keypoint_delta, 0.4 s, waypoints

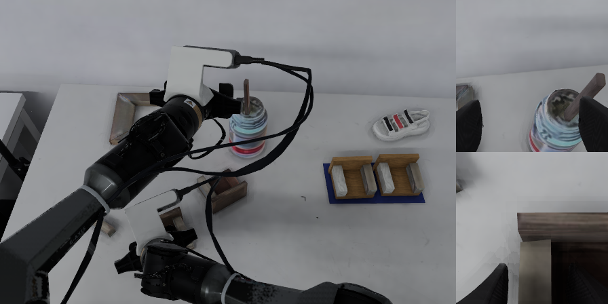R -141 735 286, -24 84 49, 90 0 44, 35. L -34 510 471, 23 50 84, 97 -9 -21, 60. Camera 762, 0 83 56, 100 0 0

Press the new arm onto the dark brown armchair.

R501487498494499502502499506 L500500500504500499496500501
